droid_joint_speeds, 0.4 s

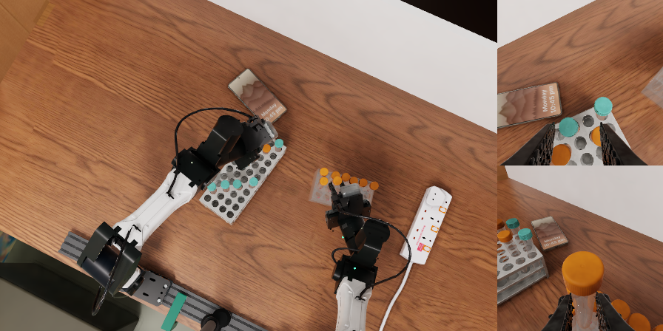R joints 6 92 43 25 -34 -16, 419 -114 175, 70 63 -33, 67 -74 3, 15. L joints -15 95 68 -15 14 15, 445 96 196, 66 -39 -64, -55 -83 -6, 32. Camera 159 -11 1470, 16 8 -98, 44 -90 0

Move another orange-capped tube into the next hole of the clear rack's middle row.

[0.00, 0.00, 0.00, 0.00, 0.00, -0.01, 0.89, 0.00, 0.05, -0.11, 0.17, -0.04, -0.03, 0.64]
